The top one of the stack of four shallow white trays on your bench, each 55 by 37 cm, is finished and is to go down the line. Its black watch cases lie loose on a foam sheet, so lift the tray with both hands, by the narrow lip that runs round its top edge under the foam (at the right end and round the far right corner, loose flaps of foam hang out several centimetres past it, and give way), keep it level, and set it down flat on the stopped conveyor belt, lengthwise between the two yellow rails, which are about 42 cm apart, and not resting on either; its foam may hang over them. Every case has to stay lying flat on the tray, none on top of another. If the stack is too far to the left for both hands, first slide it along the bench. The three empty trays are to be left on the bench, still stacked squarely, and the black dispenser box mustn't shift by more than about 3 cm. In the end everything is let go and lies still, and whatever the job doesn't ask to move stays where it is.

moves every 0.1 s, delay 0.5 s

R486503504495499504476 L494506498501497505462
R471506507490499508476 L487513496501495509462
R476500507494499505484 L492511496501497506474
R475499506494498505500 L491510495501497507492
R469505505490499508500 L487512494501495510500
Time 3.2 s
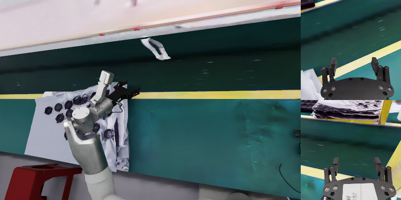C560 R593683316492530595600503507070e564707197 L407679344542556571586500449070e381681229

R469502505494498507500 L489512493501495508500
R483500502495499503500 L496507496501498504500
R483505498490500503500e563475487 L493507494501497505500
R471508498486499505500e558473498 L486510491501495509500
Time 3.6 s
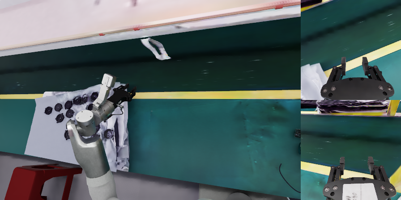C560 R584686318488540591599513507047e565707201 L403683343533559574588509453033e382682226

R464510497486498507500e543478507 L488511490501495508500e500500482
R458510495485497508500e530484515 L488510489501496508500
R456510493484497509500e514492523 L486511487501496510500
R459507494486498508500e510493523 L486511487501495509500
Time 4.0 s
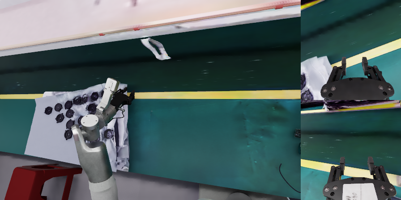C560 R575686320483543589597522508046e572705201 L399687341522560576589519459032e382684221

R461503495489498507500 L488510486501495508500
R464502494490498506500 L487509485501495509500
R465501493491498507500e524481515 L487509484501495509500
R466500492491498507500e526478514 L487509483501496509500
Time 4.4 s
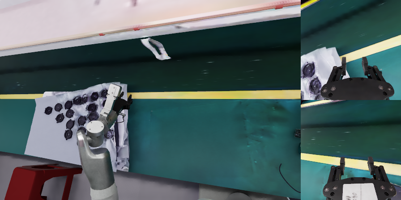C560 R563688319477554581594533505046e584699202 L393690338509561579588532466032e383684215

R468501490491498505500 L487508482501496509500
R465500490491498506500 L487508481501495508500
R477499494495498504500e513486512 L493505488501497505500
R478498494495499504500e516482511 L493505487501497505500
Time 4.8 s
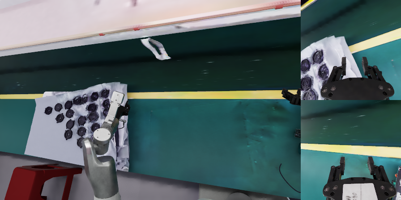C560 R547690317468564570589545500046e588696210 L387694332494559580586544473032e385685207

R475499490492500505500 L489504483501496507500
R469498489493498506500 L490507481500496507500
R476498492495498504500e506489512 L492505486500497505500
R481498493496499503500e512484510 L495504489500498504500
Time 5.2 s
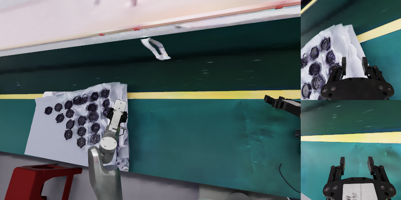C560 R534691313460569561584554495046e593691217 L381697326482556581581555479032e389686198

R487498494497499502500 L494502490501498504500
R486498494497499503500 L496502490501498503500e511503490
R488499495497499502500e508488507 L496502492500498503500
R490499496498499502500e512482507 L498502494
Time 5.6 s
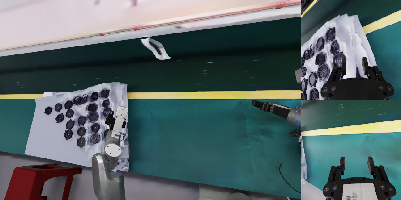C560 R523690309454571553580560490046e596687222 L377699320473553580577562484032e392686191

R496500498499500500500 L498502495500499501500
R495500497498500500500 L497501495501499502500
R493499497498499501500e506489505 L498500496
R493498497e508487504 L499502496500499501500
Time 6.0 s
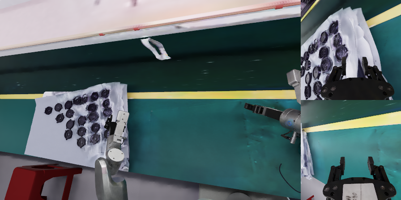C560 R517690307450571549577563488046e598684225 L375700316468551580573567487032e395686187

R498500499499500500500 L498501496
R497500498 L499501497
R498500499
Re503495501
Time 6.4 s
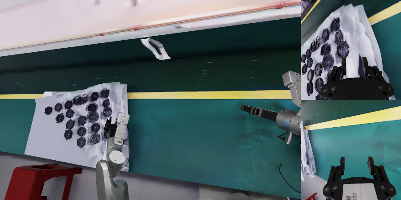C560 R514690306448572547576564487046e600679227 L374700314466549580572569488032e397686185

Re503495501
hold
hold
hold
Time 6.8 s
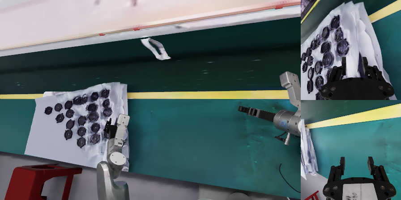C560 R513689305448572546576564486046e602677228 L373700313465549580571569489032e398686183

L501502500501500505500
L502504501501500509500
L504509500501500511500
L503510501502500513500
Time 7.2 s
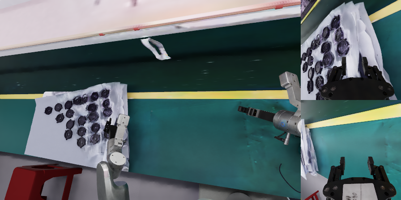C560 R513689305448572546576564486046e603676228 L373700313465549580571569489032e398686183

L502515500501500514500
L501515500501501515500
L498516501501501513500
L494516501501500512500
L489514501501500508500
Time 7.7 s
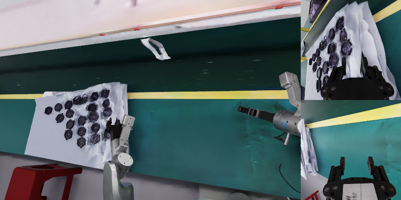C560 R513689305448572546576564486046e603676228 L373701313457540581560579492032e399685182

L488511502500500504500
L488507502
L491503502500500502500
L492502502
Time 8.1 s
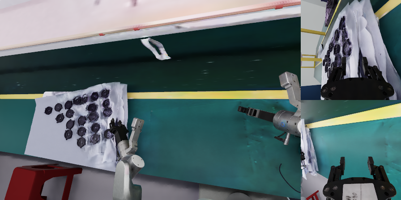C560 R513689305448572546576564486046e603676228 L372705314450528582542591495032e400685180

L493502501
L493502501
L493501502
L495503501500499501468
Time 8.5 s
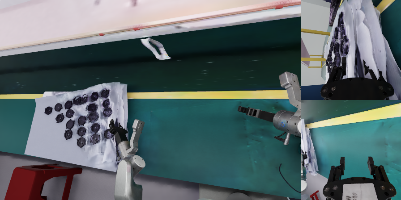C560 R513689305448572546576564486046e603676228 L368709315449524583536593495032e400686181

L498504501500500501468
L500504500500500500481
L500502500500500500486
L500502500500500500486
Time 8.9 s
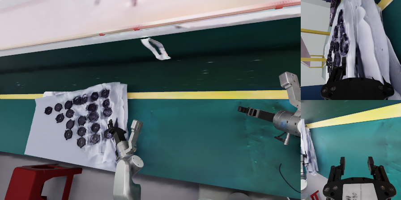C560 R513689305448572546576564486046e603676228 L366710315449524583536593495032e400686181

L500502500500500500486
L500502500
L500502500
hold
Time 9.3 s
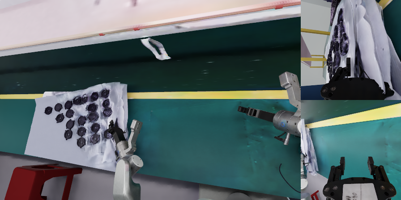C560 R513689305448572546576564486046e603676228 L365711315449523583535594495015e400686182

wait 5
L504501499
L508501498
L515502496
L519502496
L517502498
L518503500
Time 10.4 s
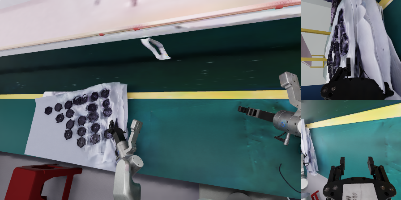C560 R513689305448572546576564486046e603676228 L365711315448523583535594496015e400686182

L519504500499502498490
L520504501499502497490
L519504501500502497490
L516505502500503498490
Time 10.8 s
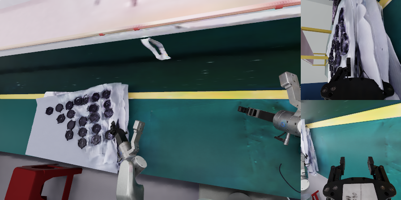C560 R513689305448572546576564486046e603676228 L367711314446522582533594497014e401686181

L515505502499503498490
L516505501499503497490
L517505501499503497490
L517505501499503498490
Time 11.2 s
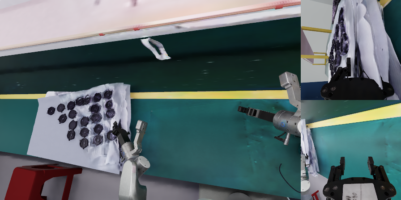C560 R513689305448572546576564486046e603676228 L371710313446522581533594497014e402687180

L511505500
L506505500
L504505499
L504504499
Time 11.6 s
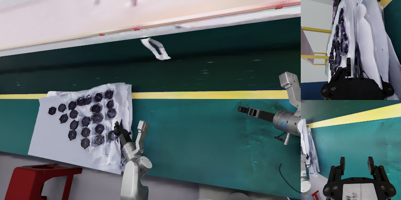C560 R513689305448572546576564486046e603676228 L373710313446522582533594497014e403687180

L504504499
L504505500
L503505500
L503504499
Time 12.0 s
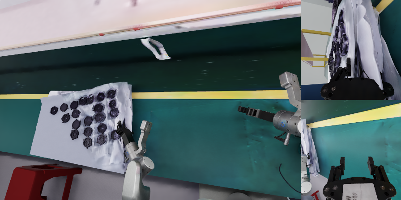C560 R513689305448572546576564486046e603676228 L376710313448522582534594496014e403687180

L503504499
L498504500
L494503501
L494503500
L492503499
L491503499
L491503499
L492503499
L492503499
L491503499
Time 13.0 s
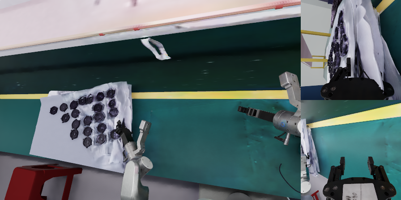C560 R513689305448572546576564486046e603676228 L375710314449522583535594496014e402687180

L491503499
L495501500
L497501500
L498500499
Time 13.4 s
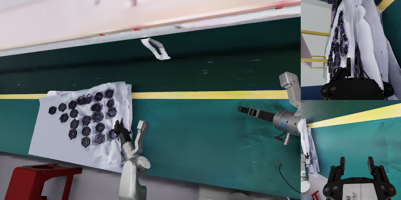C560 R513689305448572546576564486046e603676228 L373710314449523583535594496014e402686180

L498500499
L498501499
L498501499
L498500499
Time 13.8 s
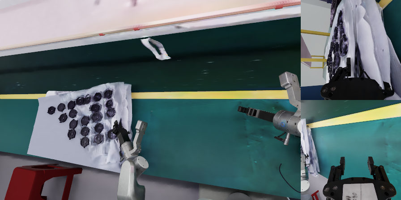C560 R513689305448572546576564486046e603676228 L371711314449523583535594495014e401686180

L498500499
L502503499
L506505498
L511506497
L515507497
L518507498
L519507499499501497490
L519507500499502497490
L518507501499502497490
L518507501499503497490
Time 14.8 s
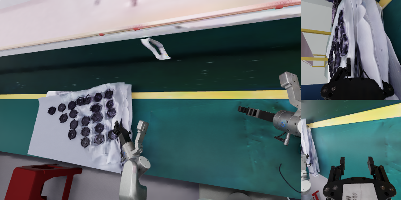C560 R513689305448572546576564486046e603676228 L372711313447522582533594496014e402687180

L518507501499503497490
L518507501499503497490
L518507501499503497490
L518507501499503496490
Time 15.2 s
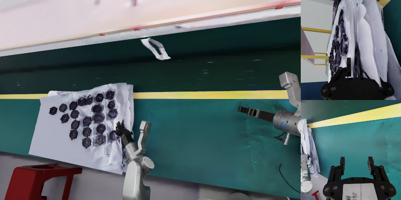C560 R513689305448572546576564486046e603676228 L374711312446521581532595497014e403687180

L516507501499503496490
L514507501499503497490
L512507501499503497490
L512508501499503497490
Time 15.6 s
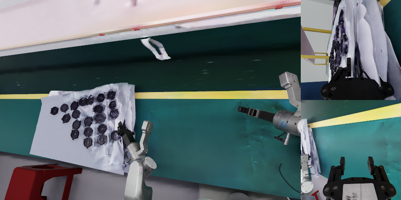C560 R513689305448572546576564486046e603676228 L376711312445521581532595497013e404688180

L512508502499503497490
L512507502499502497490
L512507502499502497490
L512507502499503497490
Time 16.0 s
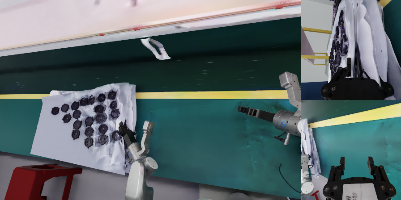C560 R513689305448572546576564486046e603676228 L378711312446521581533595497013e404688180

L511507501499503497490
L512507502499503497490
L511507502499503497490
L511507502499503497490
L505504501499501498490
L499500501500500500490
